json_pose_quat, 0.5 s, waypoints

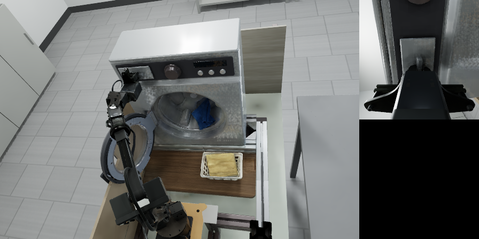R 328 114 427, 98 3 -18, -18 0 -98, 8. Camera -199 -253 927, 57 30 -77, 19 -95 -24
{"arm": {"position": [0.328, 0.114, 0.427], "rotation": [0.458, -0.551, 0.537, -0.446], "gripper": 0.008}}

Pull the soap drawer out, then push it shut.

{"arm": {"position": [0.333, 0.112, 0.427], "rotation": [0.459, -0.549, 0.535, -0.449], "gripper": 0.028}}
